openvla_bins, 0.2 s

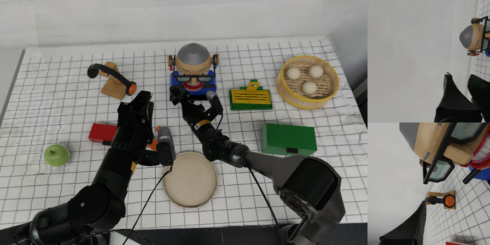R -10 -77 788, -46 -65 60, 36 47 80, 99. L -77 -43 502, 24 -81 53, 5 56 83, 26. Camera 857, -3 -44 -90

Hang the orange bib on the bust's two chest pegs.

112 134 133 125 138 102 255 128 128 128 128 128 128 67
